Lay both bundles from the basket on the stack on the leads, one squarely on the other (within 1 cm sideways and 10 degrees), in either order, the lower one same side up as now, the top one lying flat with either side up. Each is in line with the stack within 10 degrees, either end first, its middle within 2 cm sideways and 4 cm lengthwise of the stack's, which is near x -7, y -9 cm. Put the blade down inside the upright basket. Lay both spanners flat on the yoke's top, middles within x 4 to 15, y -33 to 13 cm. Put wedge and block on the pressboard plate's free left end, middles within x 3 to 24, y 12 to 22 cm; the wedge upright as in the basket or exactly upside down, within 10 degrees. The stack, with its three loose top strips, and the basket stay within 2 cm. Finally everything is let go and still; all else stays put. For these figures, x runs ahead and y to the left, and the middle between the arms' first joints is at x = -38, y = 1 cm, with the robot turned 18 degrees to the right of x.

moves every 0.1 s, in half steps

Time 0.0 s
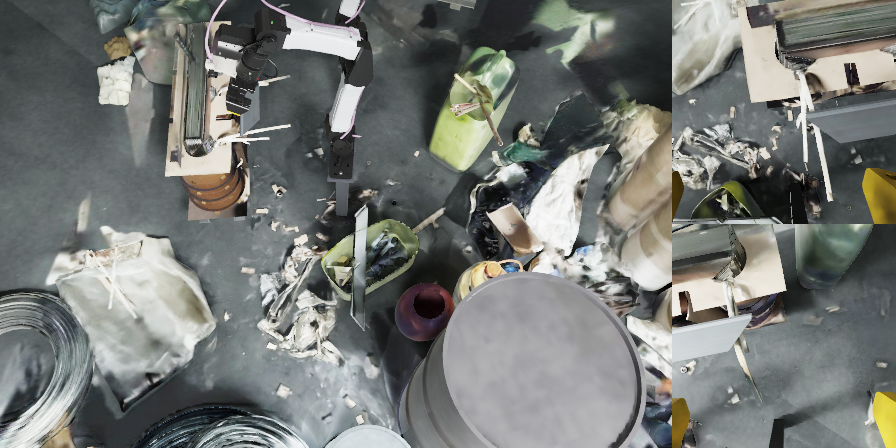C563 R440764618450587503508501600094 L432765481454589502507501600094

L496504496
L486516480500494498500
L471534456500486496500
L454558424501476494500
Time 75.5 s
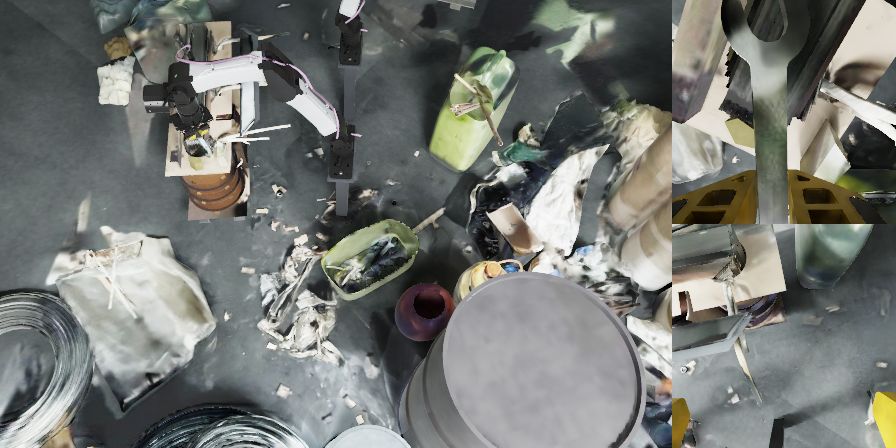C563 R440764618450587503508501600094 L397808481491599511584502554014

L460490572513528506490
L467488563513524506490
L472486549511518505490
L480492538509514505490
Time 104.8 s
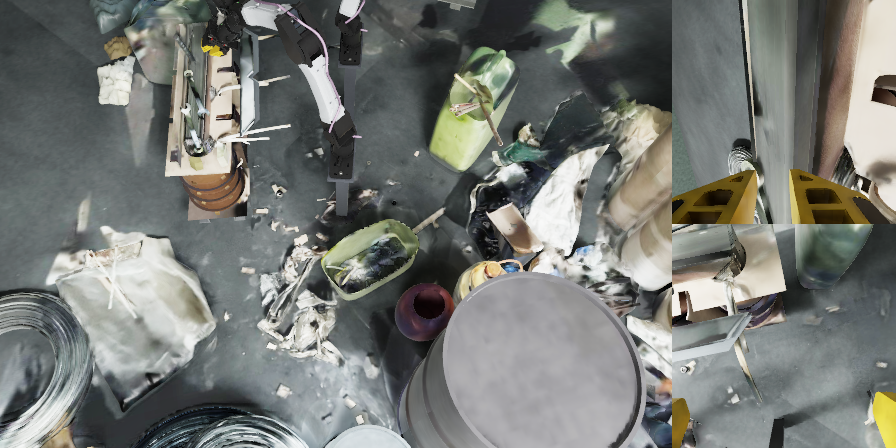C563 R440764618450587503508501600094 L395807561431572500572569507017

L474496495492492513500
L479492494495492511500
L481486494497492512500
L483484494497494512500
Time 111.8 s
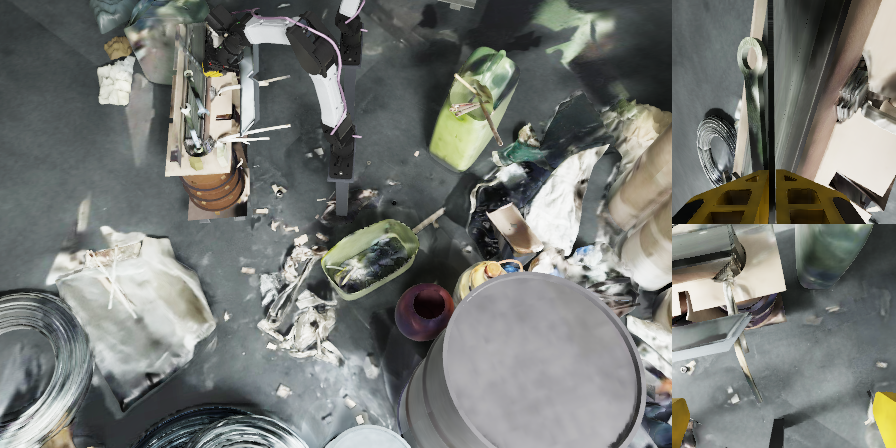C563 R440764618450587503508501600094 L399806535435576497572563530003

L546468433536482506498
L546472433536482506498
L546476435534482504498
L548480435532484502498
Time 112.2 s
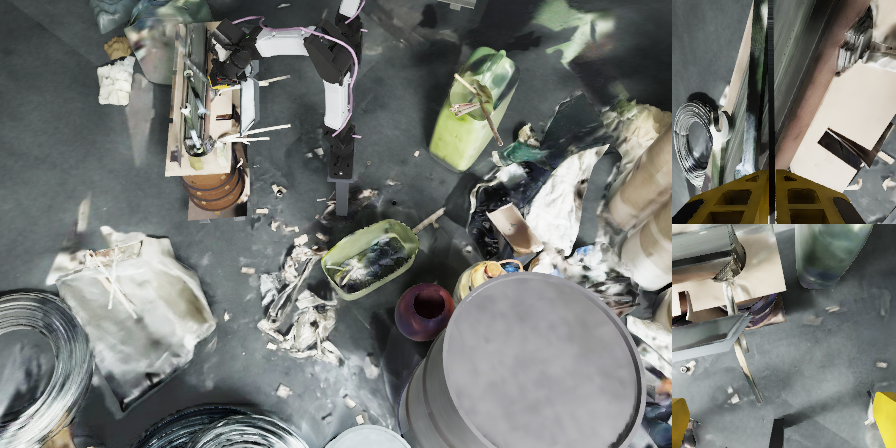C563 R440764618450587503508501600094 L406804522436577500569557544003

L548482435532484502498
L552484433532484502498
L554488434530484499498
L556490436530486497498
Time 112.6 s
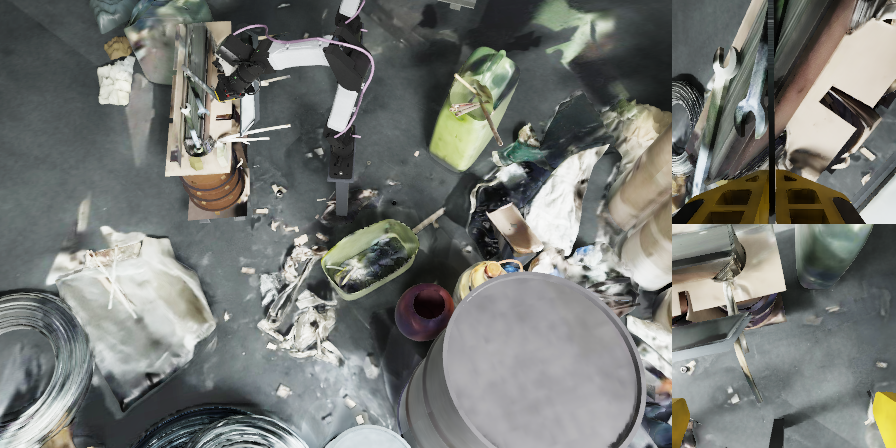C563 R440764618450587503508501600094 L413803509436577504564550558003

L555494438528486497498
L559500438529488495498
L563502439527488493498
L563504441527490493498
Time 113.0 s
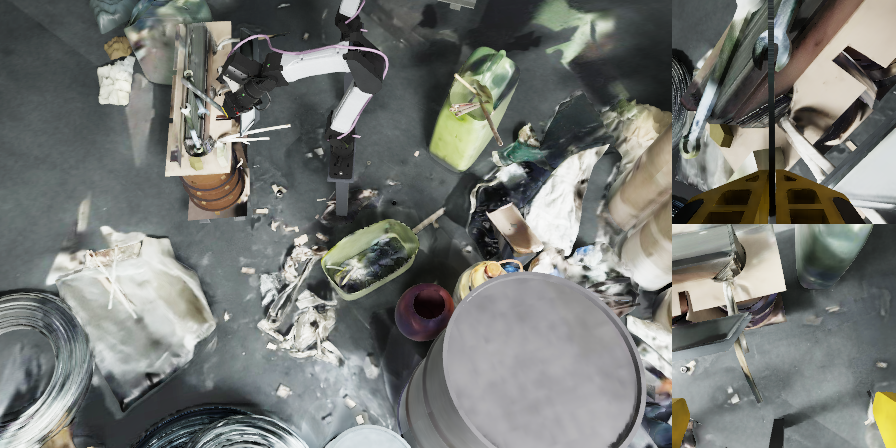C563 R440764618450587503508501600094 L420803495437578506558541571003

L563504443527492493498
L564506447527494491498
L564506449527496491498
L564508453525498491498
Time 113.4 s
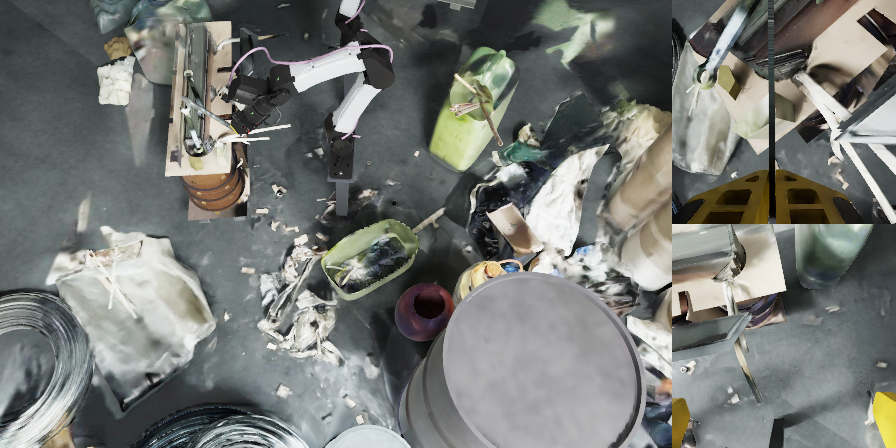C563 R440764618450587503508501600094 L427803481439579508550530581003

L566510455525498491498
L565510459527500493498
L563506461527500493498
L561502461527500495498
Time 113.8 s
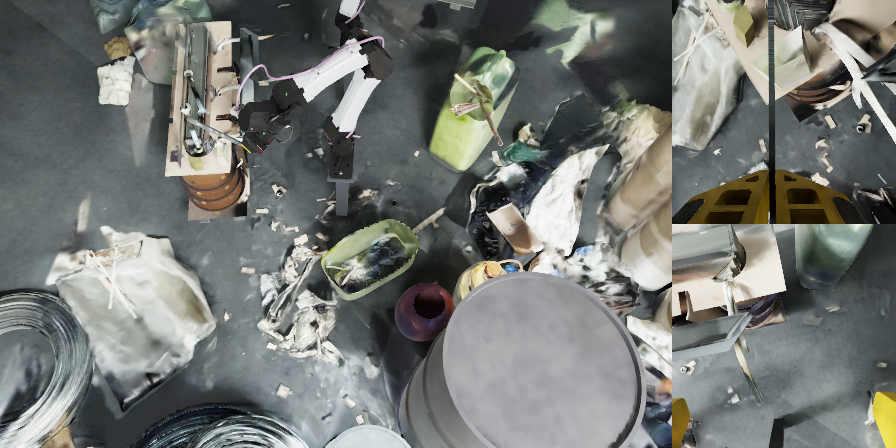C563 R440764618450587503508501600094 L435805469442581510543520588003

L555500462527500495498
L551496461527500497498
L548494463524500499498
L548494463524500499498
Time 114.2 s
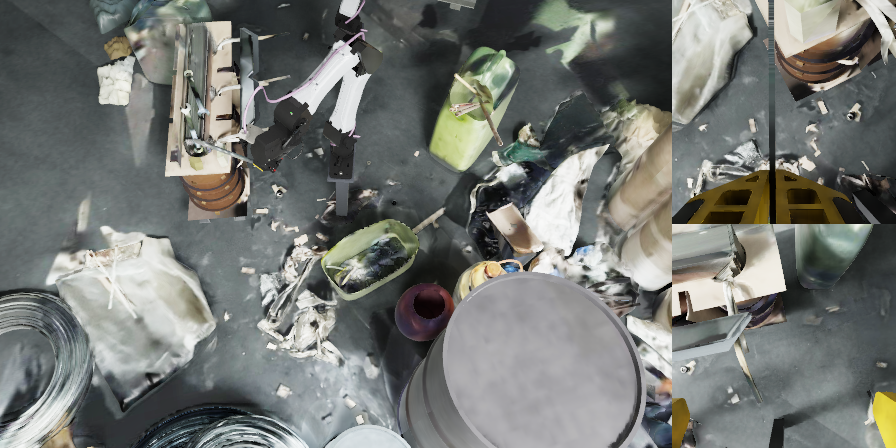C563 R440764618450587503508501600094 L445807455446583514535507593003

L548506469522500499498
L548518471520498498498
L547526475520496498498
L547532479518494500498
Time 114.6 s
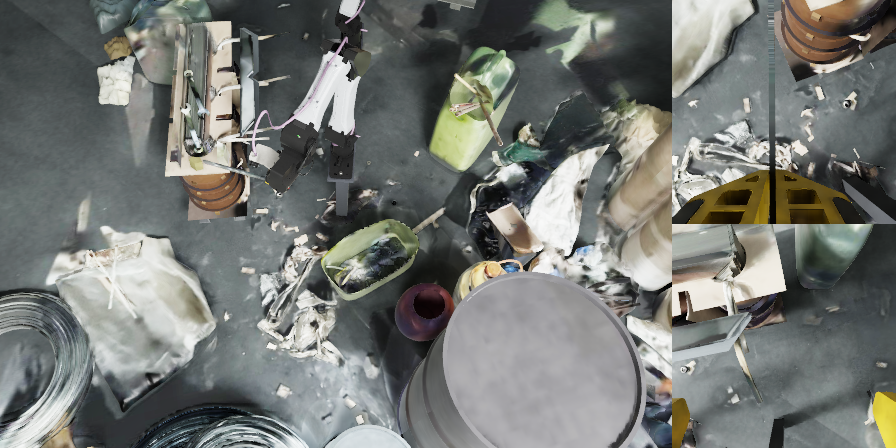C563 R440764618450587503508501600094 L452811446449584516529499596003

L547534479514494502498
L545534479512492503498
L548540481512492501498
L550546486514490502498
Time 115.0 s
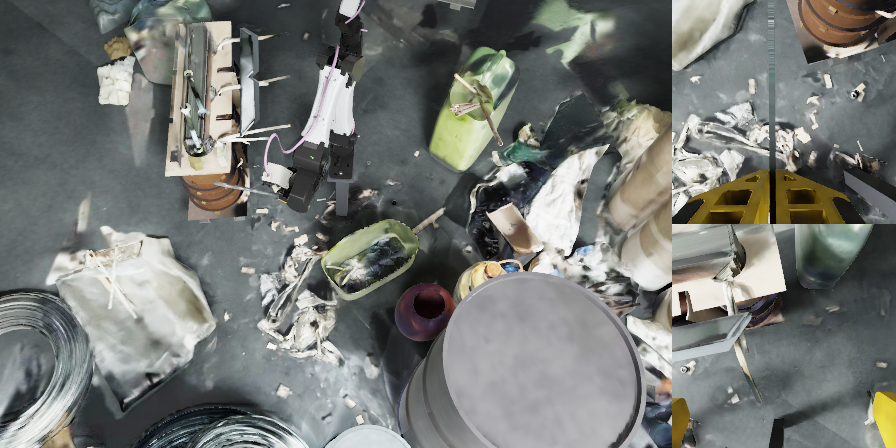C563 R440764618450587503508501600094 L462819435450585514519495598003

L553550490514490500498
L557552494514490500498
L559552497514490498498
L561554499512488497498
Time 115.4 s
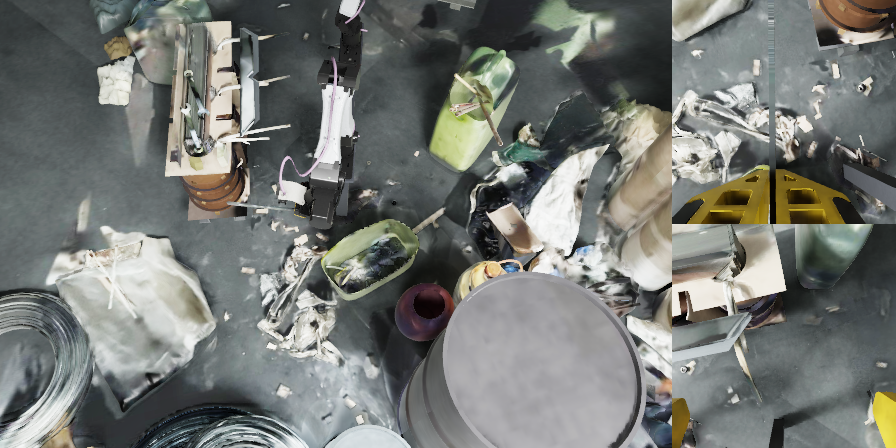C563 R440764618450587503508501600094 L472827429449585513510491599003

L562554503513488495498
L564554505513488495498
L564554507515488496498
L565554511515488496498
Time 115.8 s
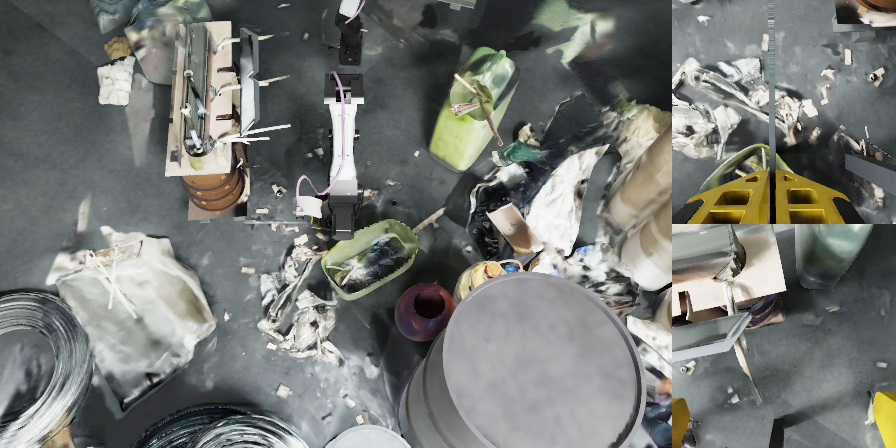C563 R440764618450587503508501600094 L482835425451586511500488599003

L564552517515488496498
L564550517513488495498
L564550523515488496498
L563552527514488498498
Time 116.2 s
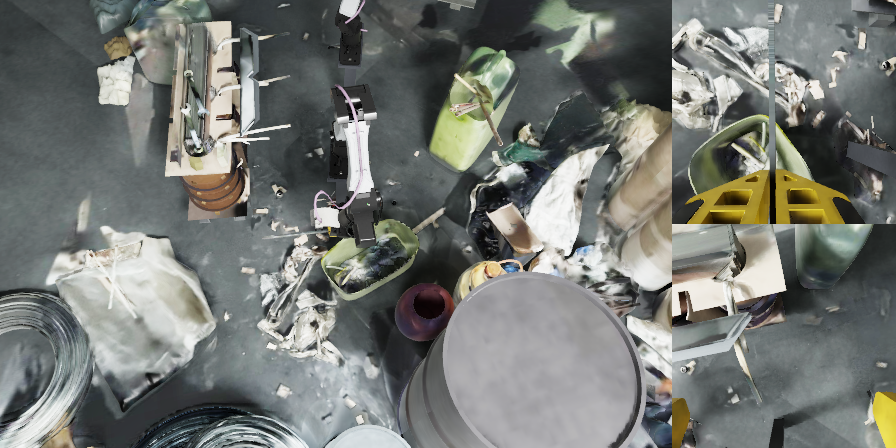C563 R440764618450587503508501600094 L495846422453588508488485598003

L561550529514488498498
L561550531514488498498
L559548533514488498498
L559546533514486498498
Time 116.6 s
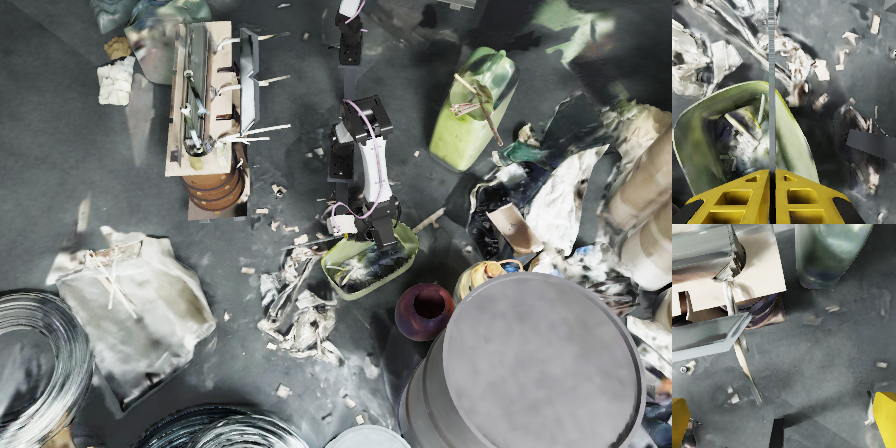C563 R440764618450587503508501600094 L507855424455589507478481596003

L561544533512486499498
L561544533510486499498
L558544537512488499498
L554546542512488499498
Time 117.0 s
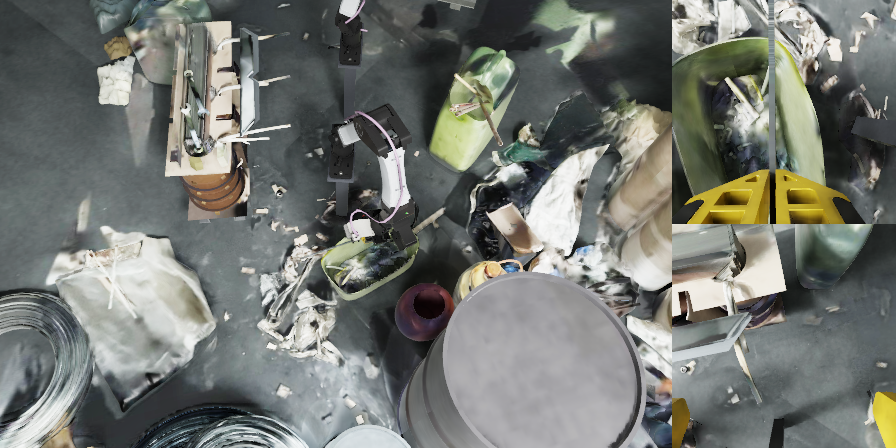C563 R440764618450587503508501600094 L520864426457590504467480592003

L551544546512488499498
L549544550512486501498
L546544552512486501498
L544544555514486502498
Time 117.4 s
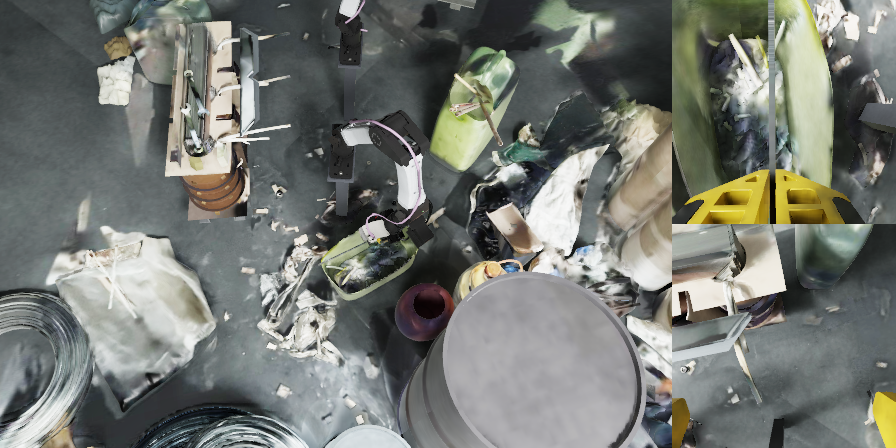C563 R440764618450587503508501600094 L530872430459591502457479588003

L540544557514486502498
L537544561514486504498
L535544564512486503498
L533544566511486505498
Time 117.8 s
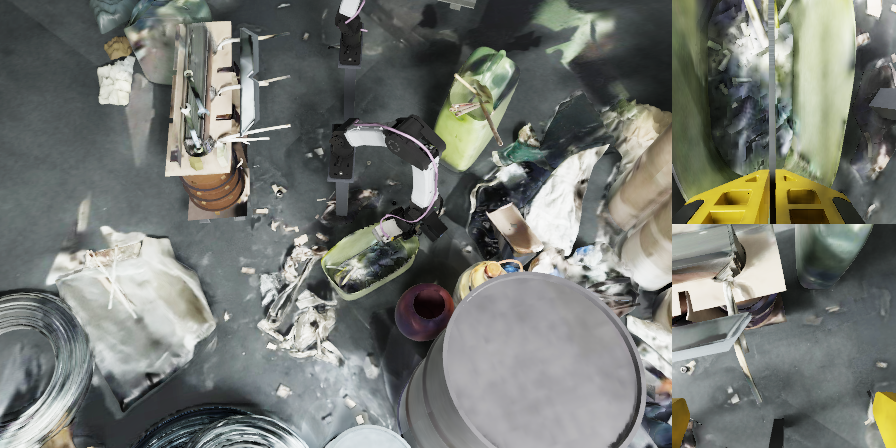C563 R440764618450587503508501600094 L541881436462592500447478582003

L521552561511490505498
L512562554511492507498
L502568551511494507498
L487572541509498509498
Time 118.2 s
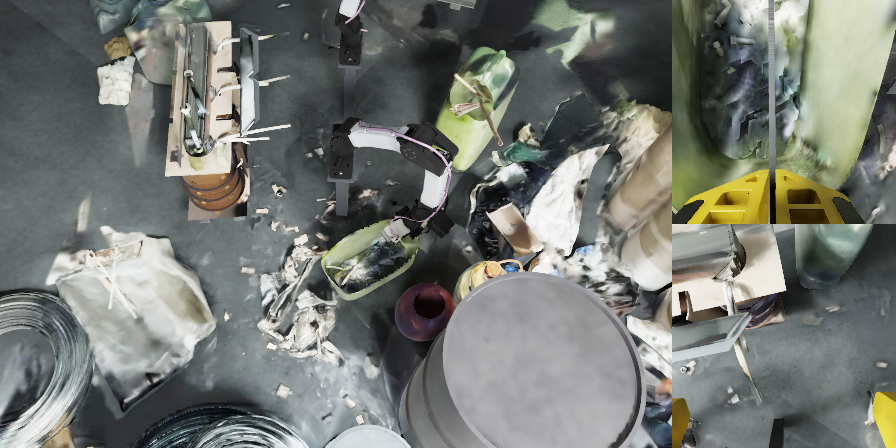C563 R440764618450587503508501600094 L549895443463593499440477576003

L480572530509502509498
L473566521507504511498
L472546517507504511498
L470534519507504511498
